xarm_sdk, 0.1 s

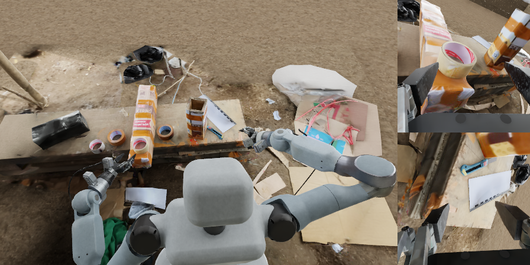R 516 -242 147, 60 38 -71, 60 38 71, 66. L 417 376 208, 85 -45 -26, -33 -86 40, 85. Camera -139 46 1186, 56 -3 -83, -8 -100 -2
right.set_servo_cartesian([516.1, -241.8, 147.1, 135.1, 0.0, 122.1])
right.set_gripper_position(550)
left.set_servo_cartesian([416.7, 375.5, 207.6, 123.5, -61.6, 31.8])
left.set_gripper_position(714)

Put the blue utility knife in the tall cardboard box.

right.set_servo_cartesian([525.1, -235.1, 140.9, 139.5, 4.9, 129.3])
right.set_gripper_position(488)
left.set_servo_cartesian([416.1, 366.3, 205.8, 120.8, -59.4, 34.3])
left.set_gripper_position(660)
